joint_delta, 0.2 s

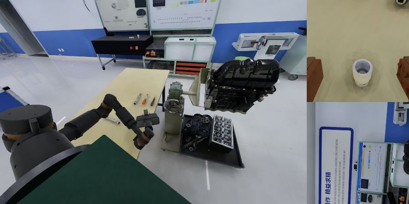R joints 142 14 150 136 101 -88 -33, 107 -494 620, 99 1 15, 15 -1 -99, 72. L joints 19 65 22 -117 -19 124 -140, 460 397 45, 61 61 -50, 71 -71 0, 41. Base. Head 35 43. Camera 91 32 625, 59 46 -66, 57 -82 -6

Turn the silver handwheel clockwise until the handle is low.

L486483458450467480523500 B500500500
